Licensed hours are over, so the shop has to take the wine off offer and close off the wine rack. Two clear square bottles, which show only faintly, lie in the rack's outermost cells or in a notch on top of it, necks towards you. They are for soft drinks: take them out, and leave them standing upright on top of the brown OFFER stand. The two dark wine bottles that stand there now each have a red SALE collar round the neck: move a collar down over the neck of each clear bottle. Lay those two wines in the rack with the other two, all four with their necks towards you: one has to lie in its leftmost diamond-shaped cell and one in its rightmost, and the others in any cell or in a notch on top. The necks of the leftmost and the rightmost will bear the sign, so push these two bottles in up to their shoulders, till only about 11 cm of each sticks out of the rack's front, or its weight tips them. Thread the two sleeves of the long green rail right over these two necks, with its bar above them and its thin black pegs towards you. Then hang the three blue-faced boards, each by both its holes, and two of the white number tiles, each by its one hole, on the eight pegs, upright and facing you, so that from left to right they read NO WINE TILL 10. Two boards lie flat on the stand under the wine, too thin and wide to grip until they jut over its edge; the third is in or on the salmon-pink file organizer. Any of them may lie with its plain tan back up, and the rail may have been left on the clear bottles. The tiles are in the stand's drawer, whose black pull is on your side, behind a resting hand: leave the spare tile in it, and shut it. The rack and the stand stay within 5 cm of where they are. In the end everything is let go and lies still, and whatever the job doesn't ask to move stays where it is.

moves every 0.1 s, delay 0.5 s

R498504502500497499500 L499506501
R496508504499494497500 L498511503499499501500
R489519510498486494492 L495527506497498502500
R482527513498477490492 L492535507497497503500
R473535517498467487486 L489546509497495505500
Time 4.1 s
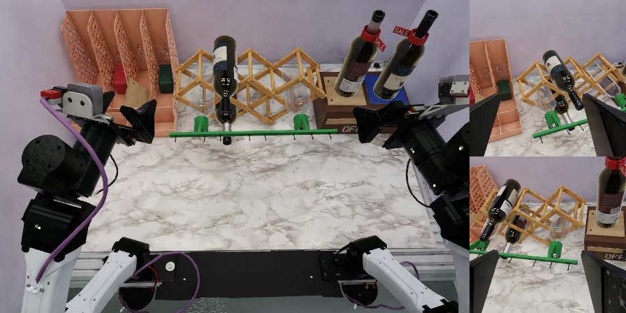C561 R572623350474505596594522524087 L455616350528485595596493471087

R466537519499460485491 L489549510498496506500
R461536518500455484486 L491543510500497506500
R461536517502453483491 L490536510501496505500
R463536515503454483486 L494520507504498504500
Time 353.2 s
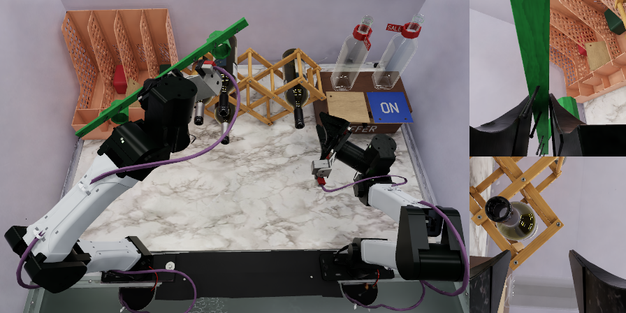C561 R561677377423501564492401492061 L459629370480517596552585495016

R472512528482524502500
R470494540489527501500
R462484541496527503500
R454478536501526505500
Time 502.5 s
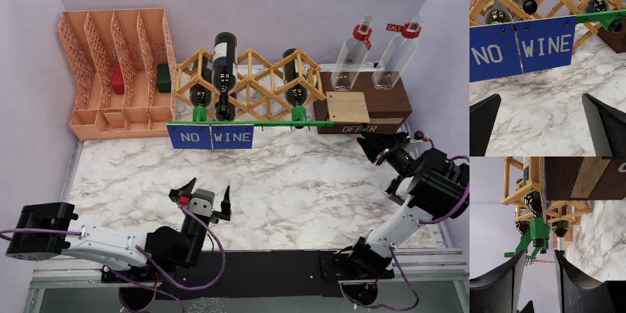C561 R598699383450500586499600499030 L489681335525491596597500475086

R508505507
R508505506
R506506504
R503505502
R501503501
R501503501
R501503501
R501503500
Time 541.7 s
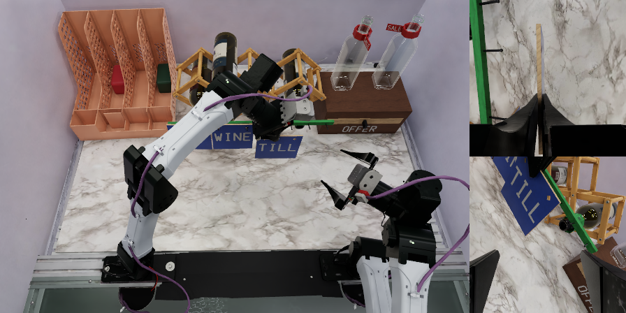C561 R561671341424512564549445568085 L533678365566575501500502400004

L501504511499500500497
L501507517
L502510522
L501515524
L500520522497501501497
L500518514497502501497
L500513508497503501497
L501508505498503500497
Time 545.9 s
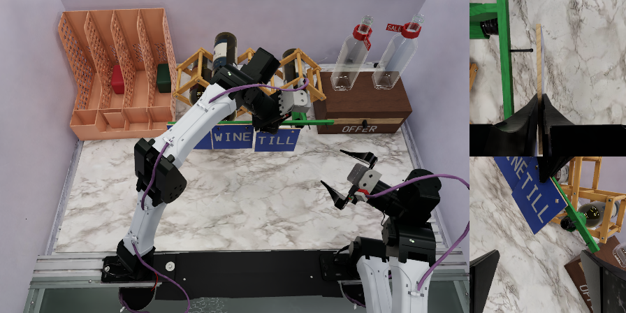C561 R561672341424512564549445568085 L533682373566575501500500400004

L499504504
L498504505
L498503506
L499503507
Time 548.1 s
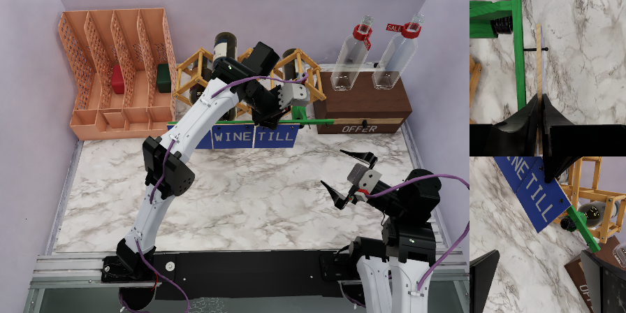C561 R561672341424512564549445568085 L533683377566575499500498400004

L499502501
L499503501
L499504501
L499504501
L499504501
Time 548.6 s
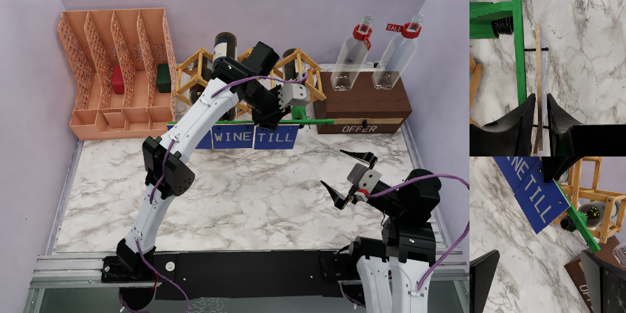C561 R561672341424512564549445568085 L533682377566575499500499400013

L499504501
L499504501
L499503501
L499503501
L499503501
L499503501
L499503501
L499503501
L499503501
L499503501
L499503501
L499503501
L499503501
L499503501
L499503501
L499503501
L499504501
L499503501
L499503501
L499503501
L499503501
L499503501
L499503501
R504503504498503501500 L495494500501499499500
R509505509495505501500 L491484498502499496500
R521513522490513503493 L487479498502499494500
R532519533484520504493 L485468498504499491500
R544525545479528506486 L486454500507500486500
R551528551476532507490 L486450500507500484500
R556527555476536507485 L487449497506500482500
R559523557477538507491 L488449492505500481500
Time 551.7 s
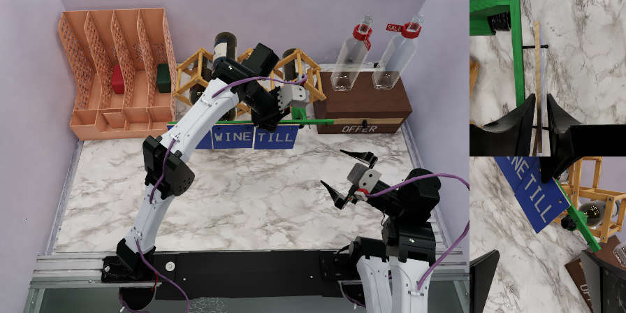C561 R562673343426514565550447569084 L531686377564577497501495400013

R561515558479539505485 L490454476504501483500
R563506561482540504490 L491456462504501484500
R564503561484540503485 L479461466507493484509
R565505560484540504491 L468463477510484482509
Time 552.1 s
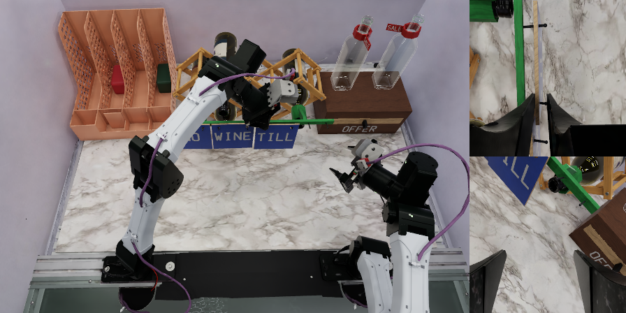C561 R574685356443531576570470565068 L526678377570571500503497400013

R560502553486537503488 L455463488514474480518
R555500549488535503494 L447460498517467479512
R544497538491528502493 L442459504519462479519
R535495527493523502500 L441459506519460479512
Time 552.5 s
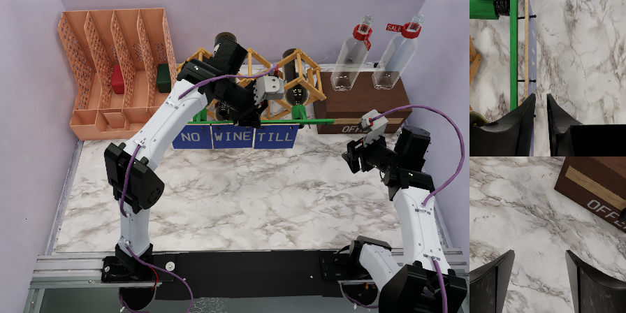C561 R591699374470557576591493541048 L518672368577564503506498400018

R525492515496517501500 L439462506519459480519
R518490508499512501500 L437465506517458480512
R512488504501509501500 L435467505517458481519
R510487504502506501500 L432468504516457480511
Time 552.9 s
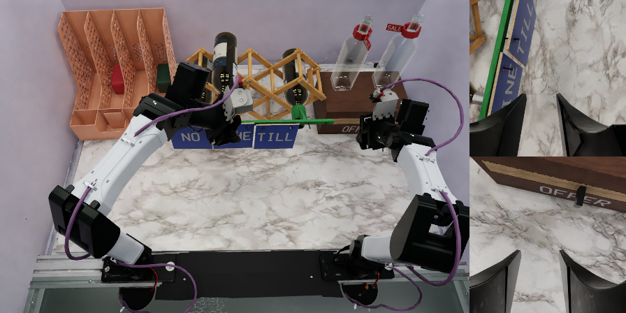C561 R604704388489569572599499517039 L502667362581552527529505405035

R509486505503505500500 L432471503515458481518
R509486506503504500500 L431472502514459481511
R508486506503504500500 L436475502513462482515
R508486506503504500500 L441478502512466484508
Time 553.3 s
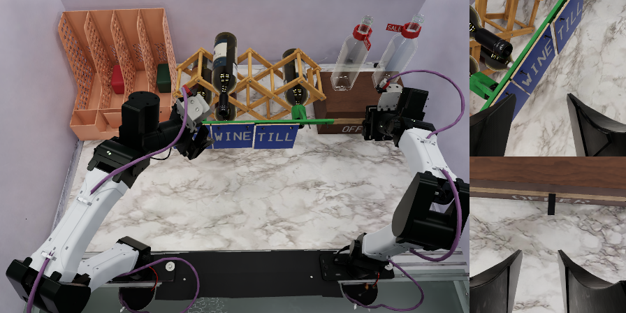C561 R608706390496573568600500506037 L483660360570533563563512424057

R508486506503504500500 L454482502510473486509
R508485506504504500500 L464483502509478488500
R508485506504504500500 L477487504507485491500
R508485506504504500500 L485489503506490493500
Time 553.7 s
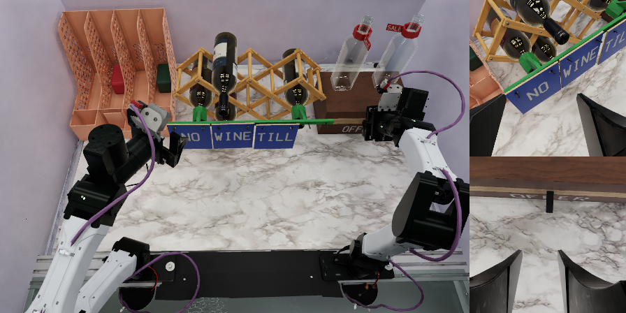C561 R608706390496573568600500505037 L463654358545515588588509454077

R508485506504504500500 L489489503505493495500
R508485506504504500500 L492490503505494495500
R507486506503503500500 L494490503505495496500
R505489504503502500500 L495490502505496496500
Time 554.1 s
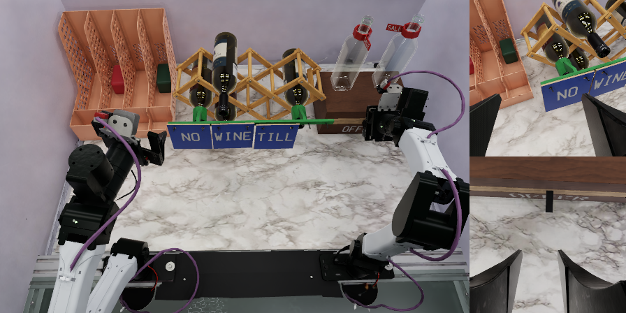C561 R608706390496573568600500505037 L452651357526505597597504474085

R502494502 L496490502505496496500
L496491502505497496500
L497491502505497496500
L496491502505497497500
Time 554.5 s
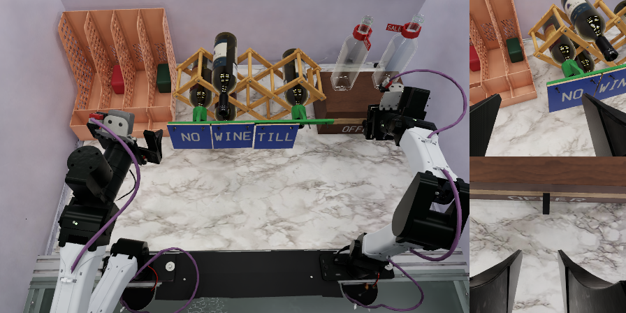C561 R610704391498572570600500503037 L450651357522505597597503478085

L497490502505497497500
L497490502505497497500
L497490502505497497500
L497490502505497497500
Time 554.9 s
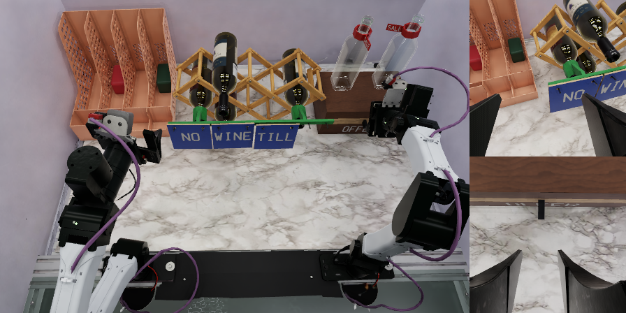C561 R610703392498571570600500502037 L450651357521504598598502479085

L497490502505497497500
L497491501504498497500
L498493501504498497500
L498494501503498497500
L499494501503499497500
L498494501503499497500
L499494501503499498500
L499494501503499498500
